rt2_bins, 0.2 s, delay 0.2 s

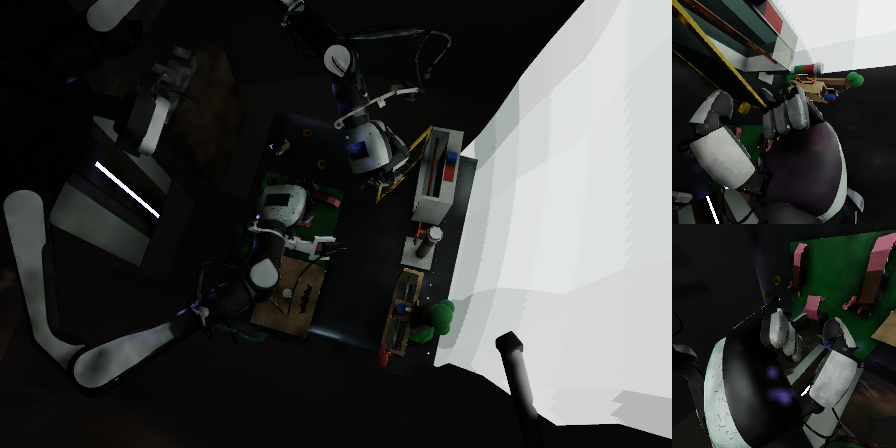R 355 -4 76, -9 12 -99, 10 -99 -12, 23, tips 19 96 72, 20 48 77, 16 74 8, 35 72 0, 52 73 -14. L 535 153 156, 25 9 -96, 39 -92 2, 44, tips 32 -104 70, 30 -33 72, 21 -72 11, 36 -69 -3, 50 -67 -14. Camera 531 -268 1162, -7 25 -97, 97 26 0

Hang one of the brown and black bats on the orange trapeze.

0 142 133 133 134 112 125 255 128 128 128 128 128 128 128 128 128 128 128 128 128 128 128 121 133 128 126 128 126 120 128 128 128 128 128 128 128 128 128 128 128 128 128 128 128
